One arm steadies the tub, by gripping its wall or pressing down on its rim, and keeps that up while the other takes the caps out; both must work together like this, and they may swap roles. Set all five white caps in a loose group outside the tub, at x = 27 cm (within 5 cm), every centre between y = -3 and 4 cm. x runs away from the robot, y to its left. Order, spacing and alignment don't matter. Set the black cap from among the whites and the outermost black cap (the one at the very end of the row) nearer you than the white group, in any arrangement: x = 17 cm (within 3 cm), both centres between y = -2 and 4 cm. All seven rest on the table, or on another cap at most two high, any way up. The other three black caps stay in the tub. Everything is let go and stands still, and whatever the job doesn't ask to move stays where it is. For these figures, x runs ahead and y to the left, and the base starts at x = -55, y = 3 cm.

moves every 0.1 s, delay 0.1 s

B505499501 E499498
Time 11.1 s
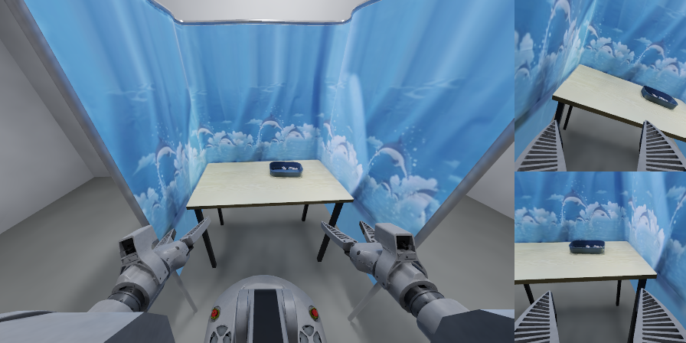C530 R567603341501535594600500499119e545563179 L440603343503535594594467509118e452562179 E500530

B510497500
B514496500
B518494500
B520493500
B521492500
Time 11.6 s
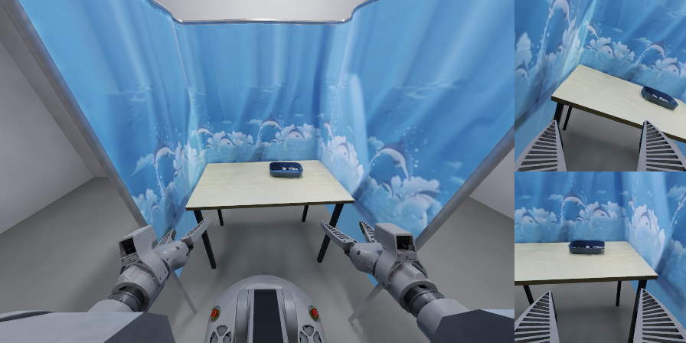C531 R572605336500535594600500500119e551565173 L444605337502535594594467510118e458564173 E500530

B521492500
B521492499
B521492500
B521492500
B521492500
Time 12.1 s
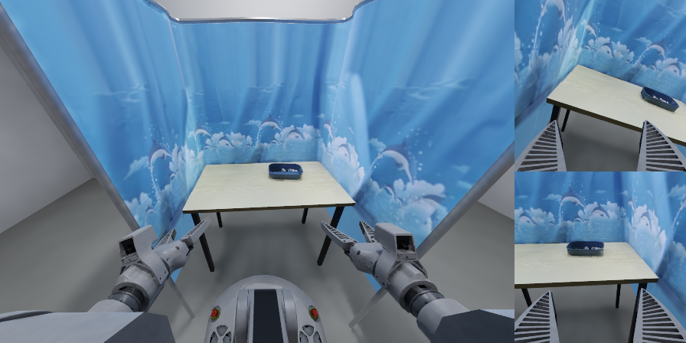C530 R571604337501535594600500499119e548564174 L443604339503535594594467509118e455563175 E500530

B521492500
B521492500
B521492500
B522492499
B522492499
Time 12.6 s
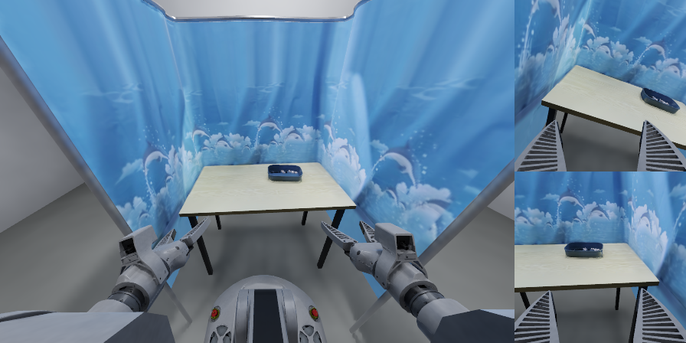C531 R570603337499535594600500501119e551563174 L443603337501535594594467511118e458563173 E500530

B522492500
B521492500
B521492500
B521492500
B521492500
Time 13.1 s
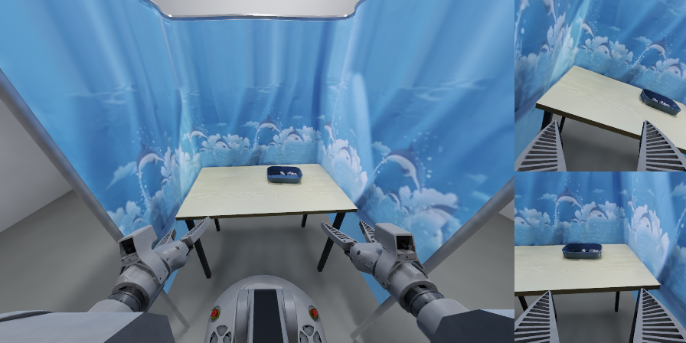C531 R572605337500535594600500501119e551565174 L445605337502535594594467510118e459564173 E500530

B521492500
B521492500
B521492500
B521492500
B521492500
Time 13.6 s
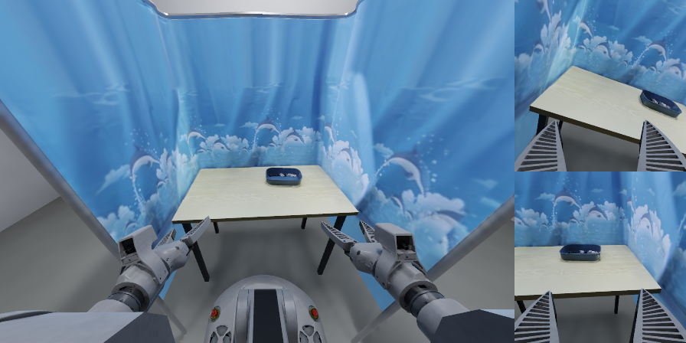C531 R574605333499535594600500501119e555565170 L447605332502535594594467511118e462564168 E500530

B521492500
B522492500
B522492499
B522492500
B521492500
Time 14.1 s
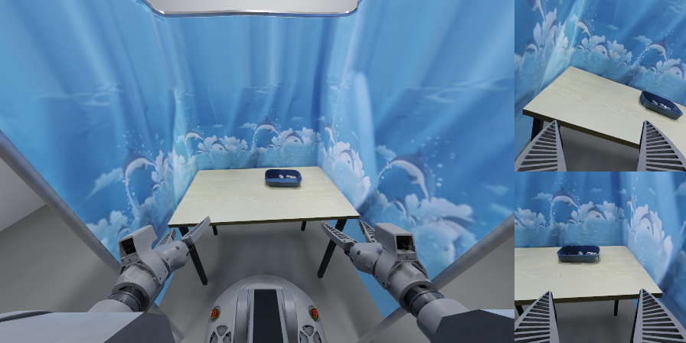C531 R570603337499535594600500501119e550563174 L443603337502535594594467511118e458562173 E500530

B521492500
B521492500
B521492500
B521492500
B521492499
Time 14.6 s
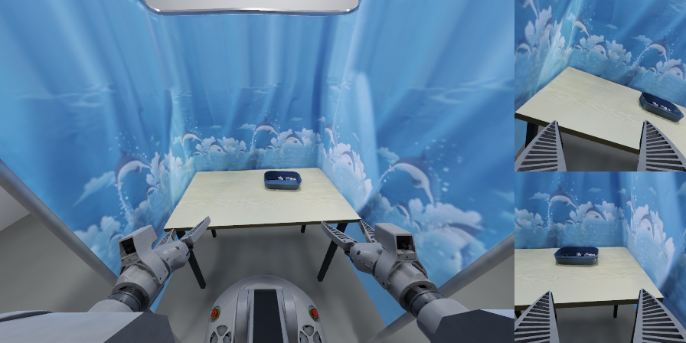C530 R568602335500535594600500500119e547562172 L441602335502535594594467510118e454561171 E500530

B521492499
B521492500
B521492500
B521492499
B521492499
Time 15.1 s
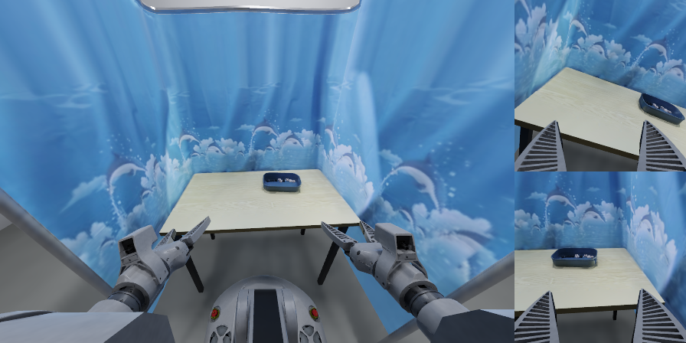C531 R571604337499535594600500501119e552563174 L444603336501535594594467511118e460563173 E500530

B522492500
B522492500
B522492499
B521492499
B521492499
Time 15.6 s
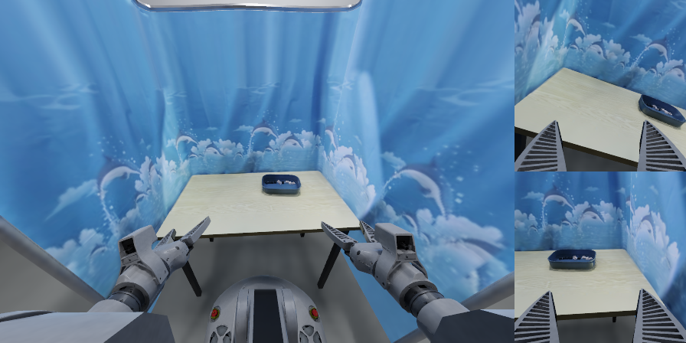C531 R572606340499535594600500501119e552566177 L445606339501535594594467511118e460565176 E500530

B521492500
B521492500
B521492499
B521492499
B521492499
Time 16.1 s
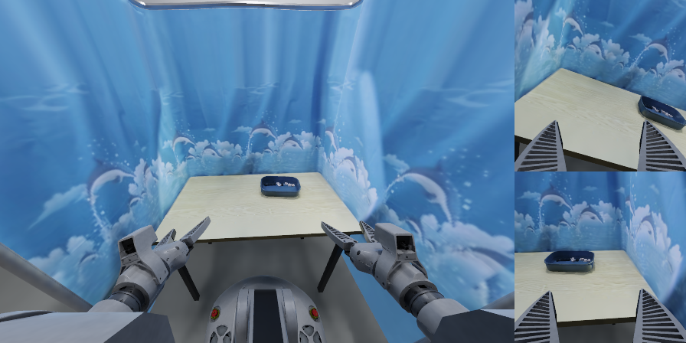C531 R567602337500535594600500501119e546562174 L439602337502535594594467510118e454562173 E500530

B521493500
B521493500
B521492499
B521492499
B521492500
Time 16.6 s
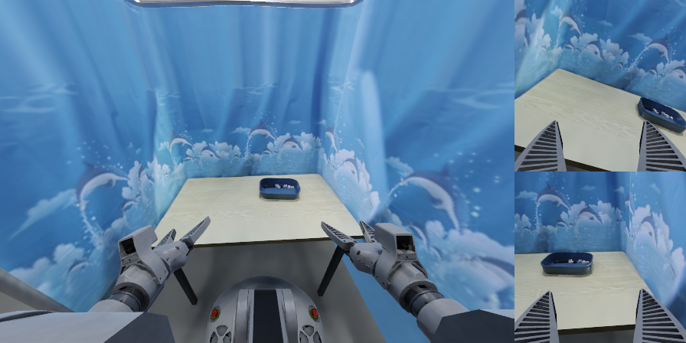C530 R571606342499535594600500502119e553565179 L444605341501535594594467511118e460565177 E500530

B521492500
B521492499
B522492499
B522492500
B522492500
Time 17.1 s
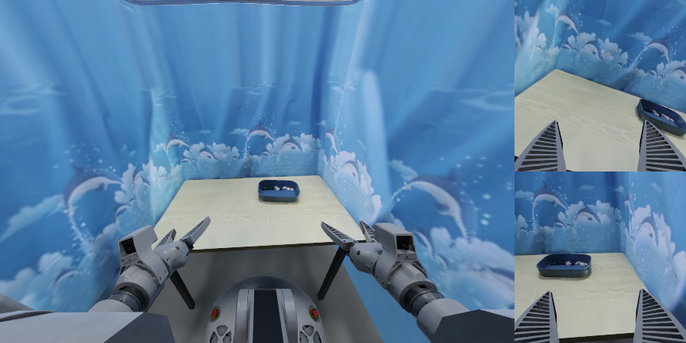C530 R569602337500535594600500500119e548562174 L442602338502535594594467510118e456562174 E500530

B521492499
B521492499
B521492500
B521492500
B521492499
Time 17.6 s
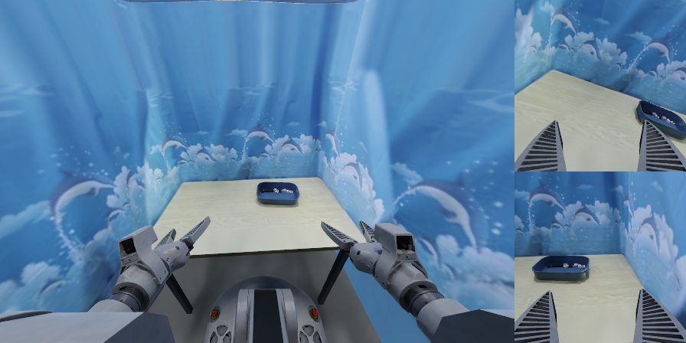C531 R573607332500535594600500501119e553567170 L446607333502535594594467510118e460566169 E500530

B521492499
B521492500
B521492499
B521492499
B521492500
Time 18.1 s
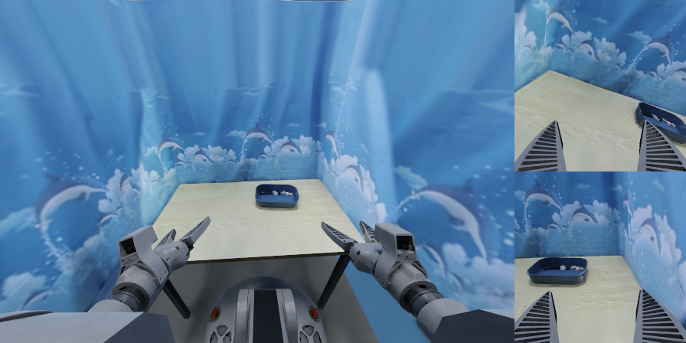C530 R574601337500535594600500500119e554561174 L447601337502535594594467510118e461560173 E500530

B521492500
B521492499
B521492499
B522492500
B522492499
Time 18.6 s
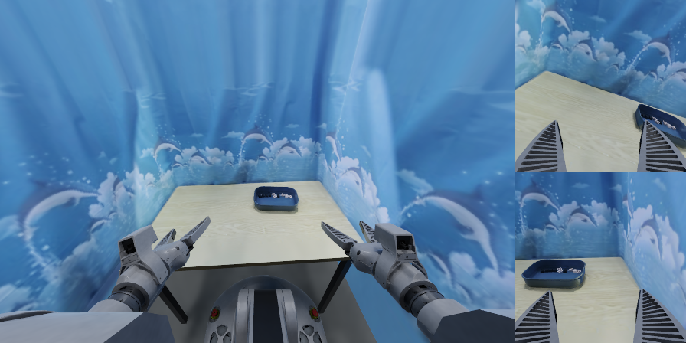C531 R573606338499535594600500501119e553566175 L446606338501535594594467511118e461565174 E500530

B522492499
B521492500
B521492499
B521492499
B521492500
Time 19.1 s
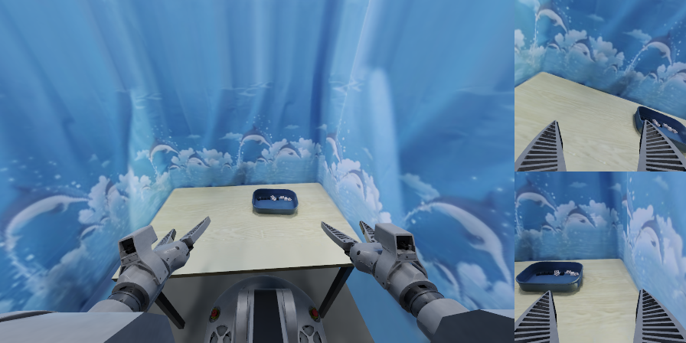C531 R571604336500535594600500500119e551564173 L444604337502535594594467510118e458564173 E500530

B521492499
B521492499
B521492499
B521492500
B521492500
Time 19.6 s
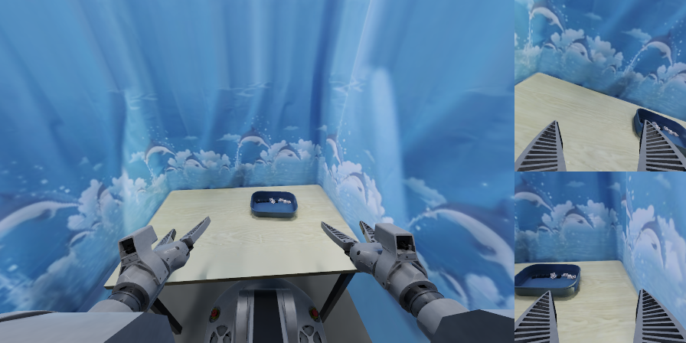C531 R570604337499535594600500501119e551564174 L443604337502535594594467511118e458563173 E500530

B521492499
B521492499
B521492500
B521492500
B522492499
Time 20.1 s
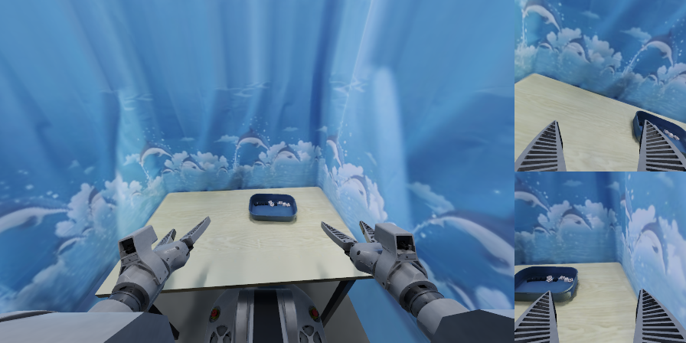C531 R569605338500535594600500501119e548565175 L442605338502535594594467510118e456564175 E500530

B522492499
B522492500
B521492500
B521492499
B521492499
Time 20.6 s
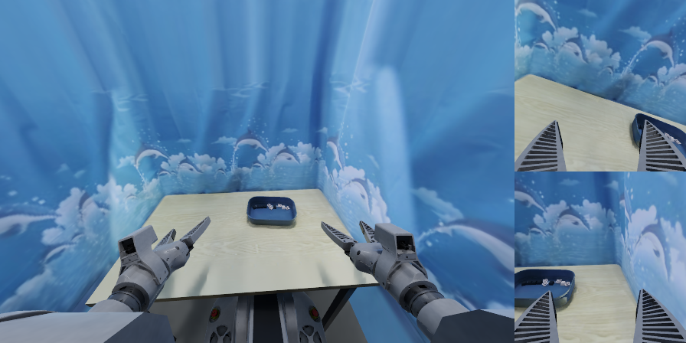C530 R570601338499535594600500501119e551561175 L443601337501535594594467511118e459560173 E500530

B521492500
B521492500
B521492499
B521492499
B521492500
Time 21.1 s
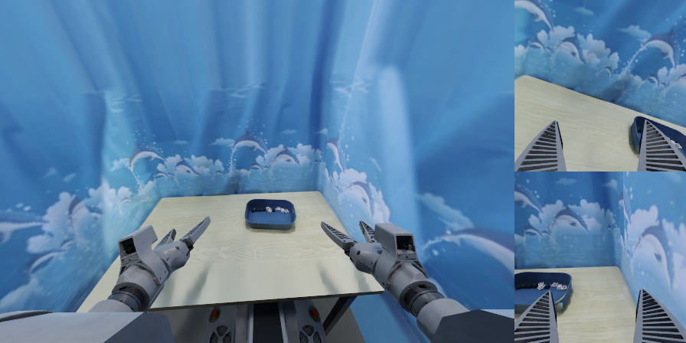C530 R569605337499535594600500501119e549565174 L442605337502535594594467510118e456564173 E500530

B521492500
B521492499
B521492499
B521492499
B522492499
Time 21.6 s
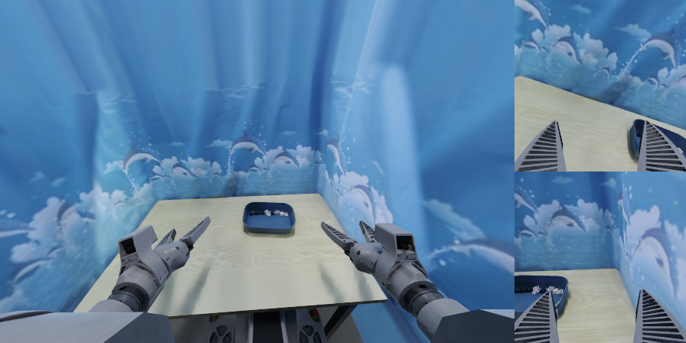C531 R571603336499535594600500501119e552563174 L444603336501535594594467511118e459562172 E500530

B522493499
B522493500
B521492500
B521492499
B521492499
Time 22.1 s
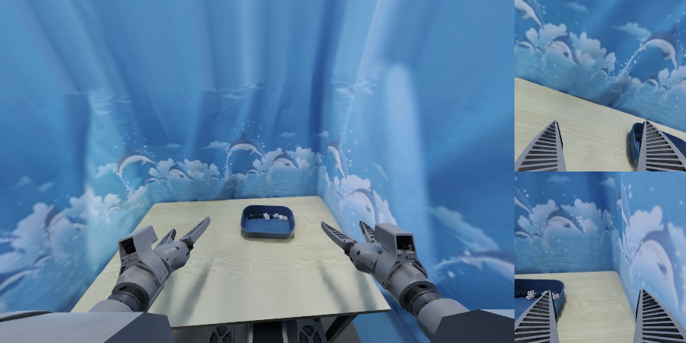C531 R570604337499535594600500502119e551564174 L443604336501535594594467511118e459563172 E500530

B521492500
B521492500
B521492499
B516494499
B512495500
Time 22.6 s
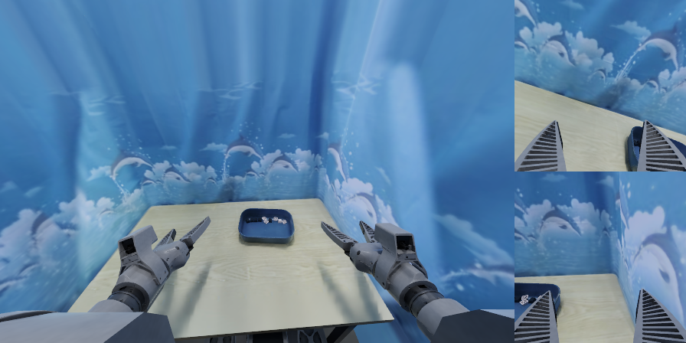C531 R570606335499535594600500501119e550566172 L443606335502535594594467511118e458565171 E500530

B507497500
B504497499
hold
hold
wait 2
R495502501500499500460 L505503503498507503460
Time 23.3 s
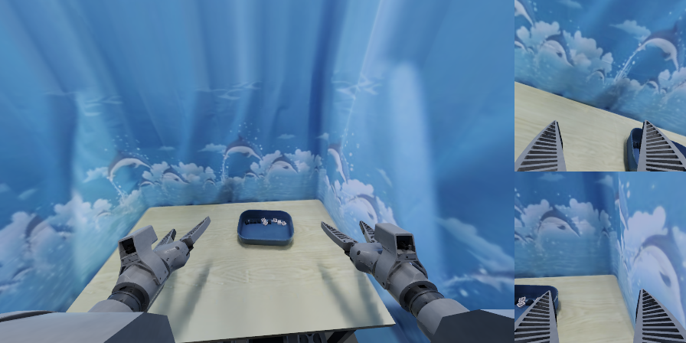C531 R570605337499535594600500501119e550565174 L442605337501535594594467511118e456565174 E500530

R491505503501498500460 L510505507496514507460
R488507504501498500460 L515502511496517508460e447530519
R488505505501498500460 L516501512496518508460e442529524
R489505505501498500460 L516503511496518509464
R489505505502498500460 L517501511497518508488
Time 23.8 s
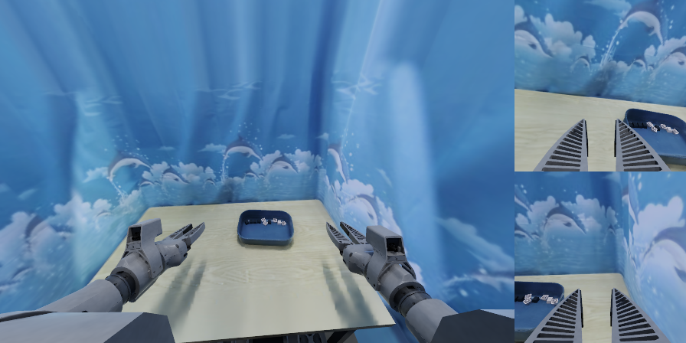C531 R565608338496535594600500504034e551566175 L446609339518544588597479490035e438576182 E500530

R488505505502498500473 L516502510496518508500
R488504505501498500494 L514504510496518508500
R489504505501498499500 L513504511496518508500e440502546
R489506504 L512505510496517509500e440493548
R488505504502498500500 L509506510496517510500
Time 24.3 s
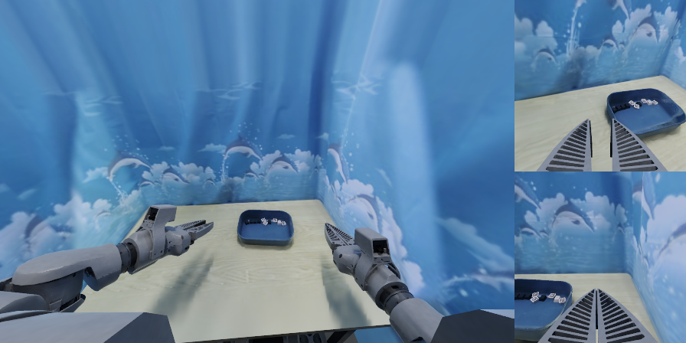C531 R559612340493534594600500507000e553569176 L454612343538554575592489462029e412583202 E500530

R488504505502498500500 L511506509495518510500
R488505505502498500500 L511506509495517510500
R488505505501498500500 L510505510496517509500e455463551
R488505505501498500500 L511505510496517509500e458453551
R489505505501498500500 L509506511496517511500
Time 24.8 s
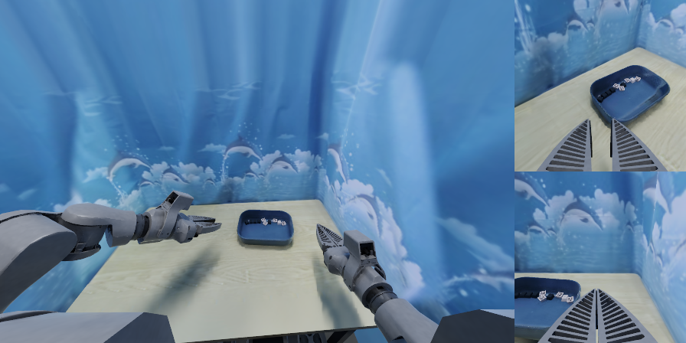C531 R553615342490532594599500511000e553571177 L461616347549567556577497436029e389572227 E500530

R489505505502498500500 L509504511496517511500
R488504505 L509501513496516510500
R488505504501498500500 L510500515497516510500e488442557
R489505505501497500500 L509498518498516511500e495442558
R487505505502497500500 L507497521499515512500
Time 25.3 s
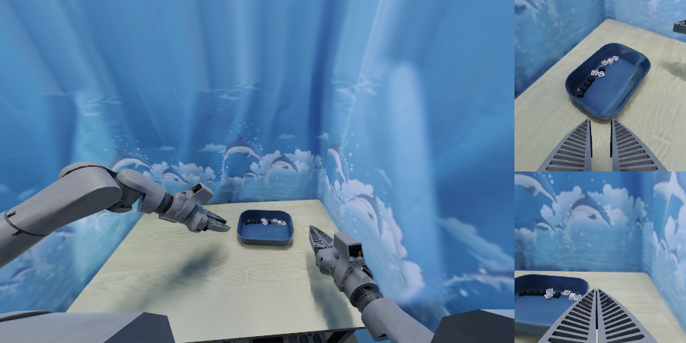C531 R548619344487531594599500514000e554574179 L469623348551580531554499416029e380550256 E500530

R486504505 L510491524500515511500
R487504505501498500500 L513490528500516512500e517489568
R489504505501498500500 L518488529500517513500e524488572
R488505504502498499500 L525488529500516513500e532483574
R487505504502498499500 L528487529500516513500e538475570
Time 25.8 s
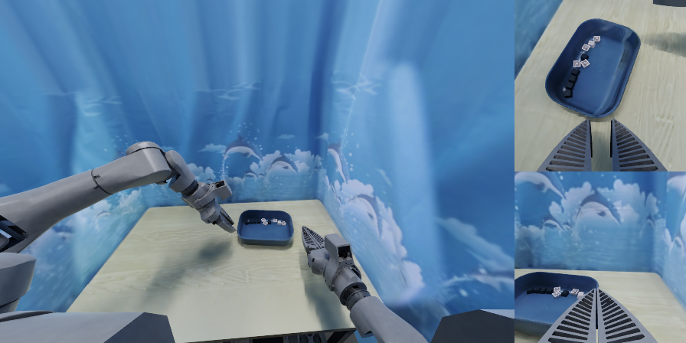C531 R541622346483530594598501517000e554577182 L474629352539591512530499405029e386540285 E500530

R488505505502498500500 L531486530501514513500
R488504505501498500500 L532490527501513513500
R489503505501498500500 L533494521501511512500
R491504504 L529495519501509511500
R492504503501498500500 L524497514500508509500e547468527
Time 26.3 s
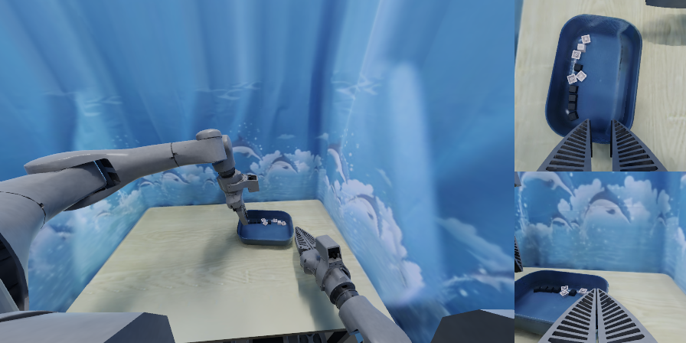C531 R536626348480528594598500520000e554579184 L487629362517598502508501400029e409529314 E500530

R495500502 L516496509501505504500e529473514
R496499502 L514493511502504503500
R496500502 L511499507500504505500
R495500502 L513500505499504505500
R496500502 L511500505500503504500e525483506
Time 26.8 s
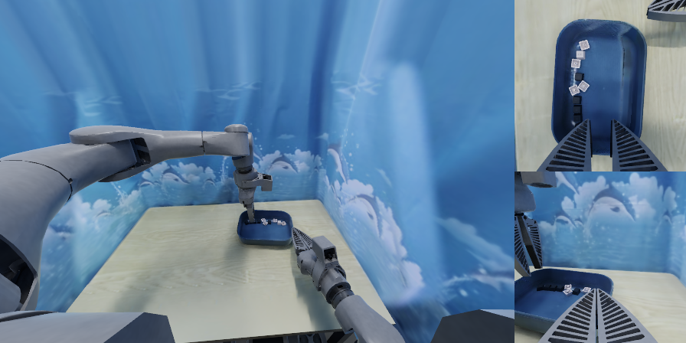C531 R534627348479528594598500522000e555581185 L493629365507600500500500400029e425520322 E500530

R497499502501499500500 L509500504500503503500e520482504
R498499502 L508497506501503502500
R497499501 L508498504501503502500
R498499501 L507501502500502502500
R497499501 L506501502499502502500e520486501
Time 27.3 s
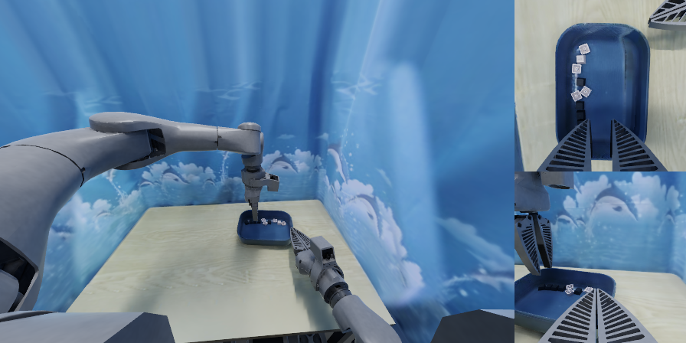C531 R533628349478528594597500523000e555581185 L497630367502600500496500400029e434514324 E500530

R498499501 L504500502e514487500
R499498501 L504495505
R499498501 L502498501
R500498501
hold
